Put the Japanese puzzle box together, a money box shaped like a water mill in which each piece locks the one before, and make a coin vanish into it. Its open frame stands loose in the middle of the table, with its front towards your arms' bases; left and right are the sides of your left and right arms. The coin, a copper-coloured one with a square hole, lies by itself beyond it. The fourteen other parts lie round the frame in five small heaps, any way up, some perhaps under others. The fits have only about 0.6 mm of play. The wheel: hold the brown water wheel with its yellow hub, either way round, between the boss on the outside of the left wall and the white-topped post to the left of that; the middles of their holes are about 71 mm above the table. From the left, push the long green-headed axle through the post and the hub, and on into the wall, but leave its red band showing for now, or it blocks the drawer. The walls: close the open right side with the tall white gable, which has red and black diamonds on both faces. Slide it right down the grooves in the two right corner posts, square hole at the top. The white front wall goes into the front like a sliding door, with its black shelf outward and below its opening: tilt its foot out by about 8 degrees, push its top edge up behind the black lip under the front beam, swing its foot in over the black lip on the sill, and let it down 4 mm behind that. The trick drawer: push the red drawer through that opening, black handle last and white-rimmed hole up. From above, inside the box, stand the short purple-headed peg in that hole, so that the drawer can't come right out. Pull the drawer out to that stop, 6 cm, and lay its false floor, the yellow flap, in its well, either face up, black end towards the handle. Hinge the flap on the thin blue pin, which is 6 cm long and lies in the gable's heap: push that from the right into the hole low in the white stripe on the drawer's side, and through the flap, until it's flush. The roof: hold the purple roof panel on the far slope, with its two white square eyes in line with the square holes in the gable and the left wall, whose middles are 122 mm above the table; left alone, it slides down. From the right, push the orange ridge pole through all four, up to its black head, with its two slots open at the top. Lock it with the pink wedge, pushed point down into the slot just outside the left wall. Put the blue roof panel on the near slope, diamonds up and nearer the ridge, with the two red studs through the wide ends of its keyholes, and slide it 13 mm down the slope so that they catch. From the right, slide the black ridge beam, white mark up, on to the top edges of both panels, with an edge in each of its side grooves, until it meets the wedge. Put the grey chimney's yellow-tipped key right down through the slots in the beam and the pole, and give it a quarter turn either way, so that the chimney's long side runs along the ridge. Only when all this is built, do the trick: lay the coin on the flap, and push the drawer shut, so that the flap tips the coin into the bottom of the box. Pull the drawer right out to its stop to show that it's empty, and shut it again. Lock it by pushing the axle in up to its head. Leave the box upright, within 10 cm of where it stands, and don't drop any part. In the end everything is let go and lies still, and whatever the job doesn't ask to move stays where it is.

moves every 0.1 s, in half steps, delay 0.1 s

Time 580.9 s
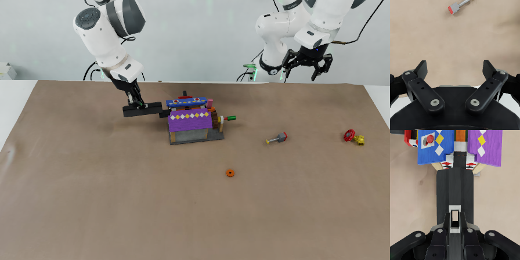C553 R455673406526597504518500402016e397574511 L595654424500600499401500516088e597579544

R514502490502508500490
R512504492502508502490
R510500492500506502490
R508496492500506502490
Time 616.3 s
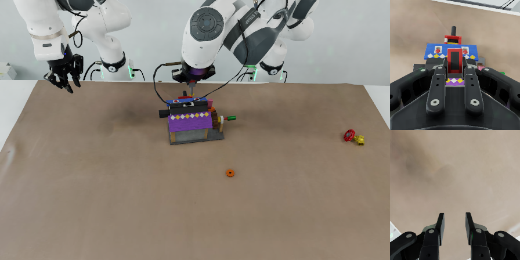C553 R400654408499600500450499414031e387575527 L498648413493587548599498517022e577599471

L482536492502508504490
L480538494502508504490
L480536494502506504490
L480534494500506504490
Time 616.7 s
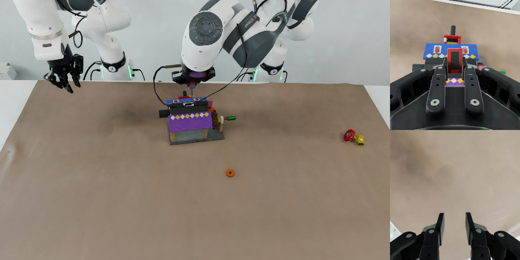C553 R400654408499600500450499414031e387575527 L498650413494587549599498516022e576599470

L480530494500506504490
L482526494500506504490
L482526494500506504490
L482524494500506504490
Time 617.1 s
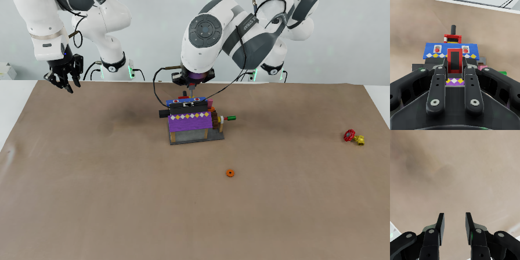C553 R400654408499600500450499414031e387575527 L497651413493587549599499516022e576600470

L484522496500506504490
L488518498
L492508498
hold
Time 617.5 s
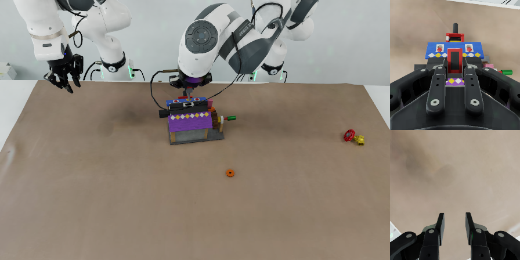C553 R400654408499600500450499414031e387575527 L495654412493587549599500513022e575601469

L500496498
L502494498
L502494498
L502494498
L502494498
L502496500
L502496500
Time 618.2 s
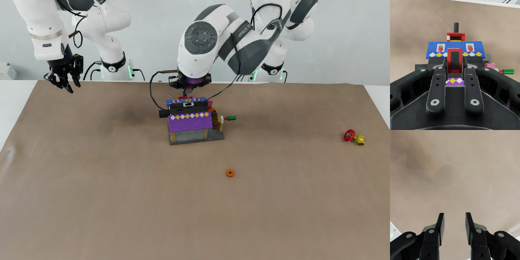C553 R400654408499600500450499414031e387575527 L495654412493587549599501513022e575601469

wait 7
L502502500
L502506498500498502490
L502506498
L502506498
L502506498
L500506500
L500506500
L500506500
L500504502
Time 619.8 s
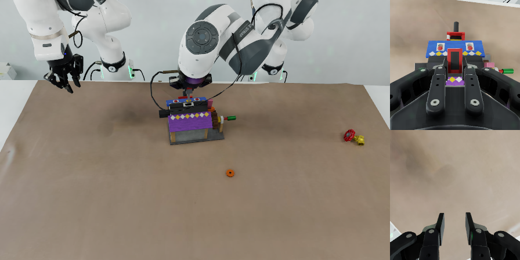C553 R400654408499600500450499414031e387575527 L495654411493587549599501514022e575601469

L500500504
L500498506
L500496506
L498496504
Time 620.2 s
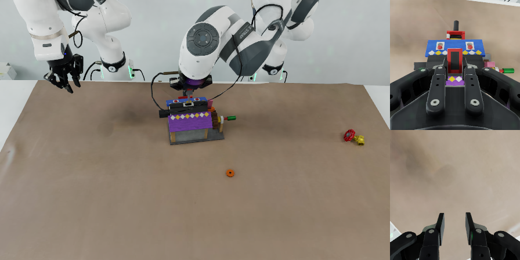C553 R400654408499600500450499414031e387575527 L496655411493587548599501514022e576600469

L498496504
hold
hold
hold
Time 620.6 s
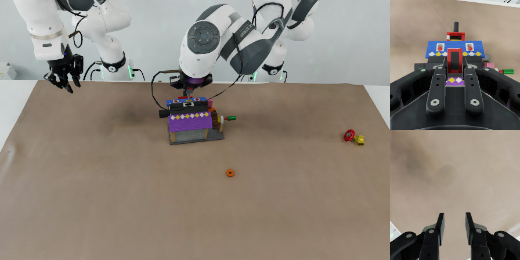C553 R400654408499600500450499414031e387575527 L496654412492587549599501514022e576600470

L496506496
L496510494
L496508494
L496508494
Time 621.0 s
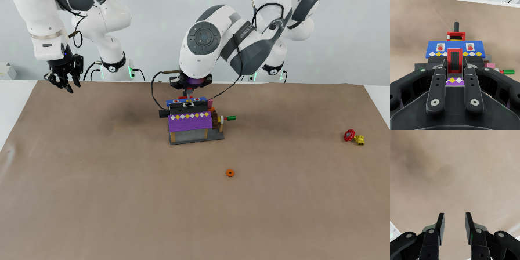C553 R400654408499600500450499414031e387575527 L495655412492587549599501514022e576600470

L496506494
L496506494
L496506494
L496506496
L496506496
L496504496
L496504496
L496502496
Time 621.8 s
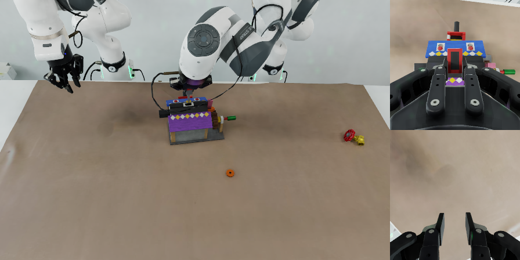C553 R400655408499600500450499414031e387575527 L495655412492587549599501514022e576600469

L498498496
L498496496
L498496496
L498496498
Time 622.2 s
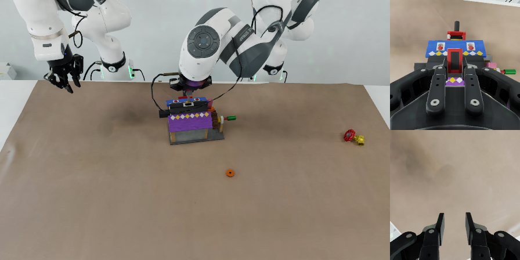C553 R400655408499600500450499414031e387575527 L495656411492587549599502514022e576600469

hold
hold
L500504502
L500508504
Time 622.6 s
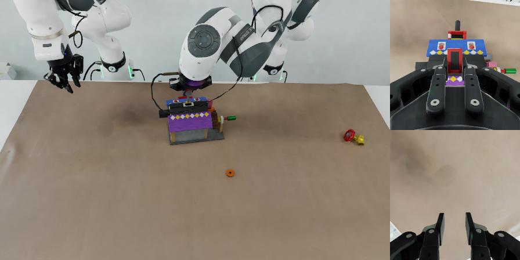C553 R400655408499600500450499414031e387575527 L495655411491587549599502514022e576601469

L502512504
L502514504
L502516504
L504516504
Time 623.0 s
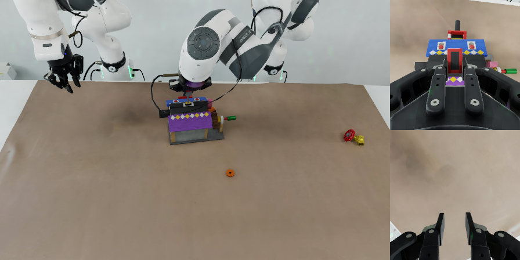C553 R400655408499600500450499414031e387575527 L495657411491587549599502514022e576601469

L504520506
L504524506
L506524506
L506524506
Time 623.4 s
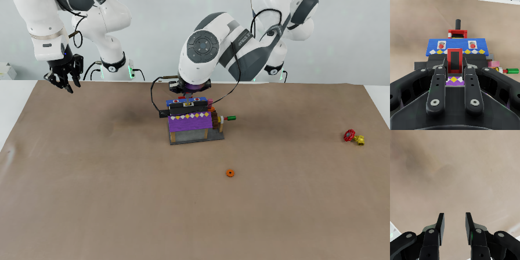C553 R400655408499600500450499414031e387575527 L494659411491586549599502514022e576601468

L508524506
L508524506
L510528504
L512530504
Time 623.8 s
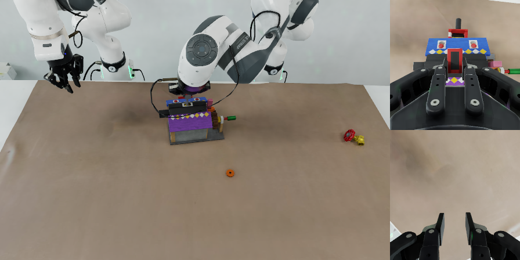C553 R400655408499600500450499414031e387575527 L494661411491586550599502514022e576601468

L512528504
L514526504
L516526504
L516524504
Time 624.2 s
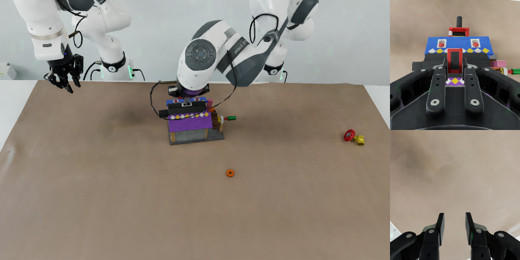C553 R400655408499600500450499414031e387575527 L494663411491586550599502514022e576601468

L516526504
L516526504
L518526504
L518526504
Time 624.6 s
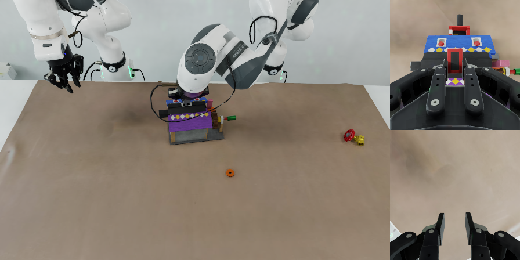C553 R400655408499600500450499414031e387575527 L493666411491586550599502514022e576601468

L518532504
L518536504
L518542502
L518548502
L516552502
L500500500500500500490
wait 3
L506500502
L510500502
L516500504498500498490
L520500504
L526500506496500498490
L530502506
L532506508494500496490
L532510510494498496490
L530514510494498496490
